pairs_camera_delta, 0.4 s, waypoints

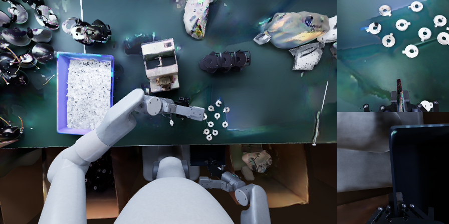R 211 280 819, -42 -17 89, -2 -98 -20, 3. L 90 -16 673, 64 3 77, -15 98 9, 8. Camera 734, -1 9 -100

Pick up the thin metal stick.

R: position x=-4 y=+0 z=+0 rotation rx=+0.1 ry=-0.1 rz=+0.3 grip=-3 | L: position x=+38 y=-16 z=+7 rotation rx=-0.1 ry=-0.4 rz=+1.4 grip=-8
